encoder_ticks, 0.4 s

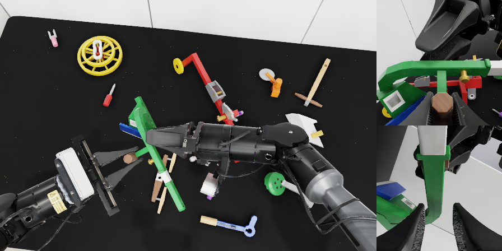R joints 28 101 -67 -81 -58 -57, 295 64 236, 4 99 -14, -43 15 89, 25. L joints -12 66 -24 64 -48 -28, 266 105 204, 58 -80 -15, -80 -53 -29, 16. Camera 103 -8 800, 36 3 -93, 9 -100 0
2368,3195,1286,1131,1387,1401,25,1908,2795,1770,2776,1502,1733,16

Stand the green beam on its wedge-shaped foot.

2338,3173,1311,1106,1361,1410,25,1908,2795,1770,2776,1502,1733,0
